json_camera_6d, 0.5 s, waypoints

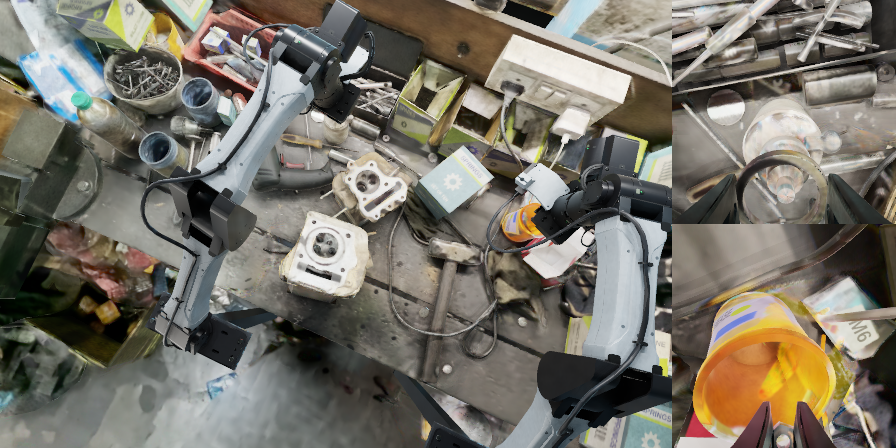R 407 -13 755, 8 8 99, 73 -68 -1, 13. L -2 -233 758, 15 -4 99, 84 54 -11, 42. Camera 844, 0 -18 -98
{"right": {"position": [0.407, -0.013, 0.755], "rotation": [-0.675, -0.729, 0.117, 0.733, -0.680, -0.007], "gripper": 0.013}, "left": {"position": [-0.002, -0.233, 0.758], "rotation": [0.526, -0.843, -0.118, 0.837, 0.537, -0.105], "gripper": 0.042}}

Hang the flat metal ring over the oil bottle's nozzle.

{"right": {"position": [0.406, -0.005, 0.781], "rotation": [-0.674, -0.725, 0.138, 0.735, -0.678, 0.028], "gripper": 0.000}, "left": {"position": [-0.001, -0.231, 0.766], "rotation": [0.527, -0.843, -0.107, 0.837, 0.537, -0.105], "gripper": 0.030}}
